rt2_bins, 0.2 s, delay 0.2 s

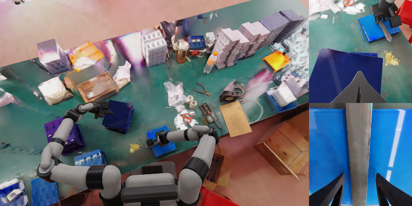R 290 -83 52, 0 -2 -100, 96 30 -1, 44. L 427 226 308, -6 -74 -67, -100 8 0, 0. Camera 48 -16 1354, 38 -2 -92, -5 -100 0

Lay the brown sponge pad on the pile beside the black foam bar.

0 128 128 137 128 128 128 107 128 128 128 128 128 128 255
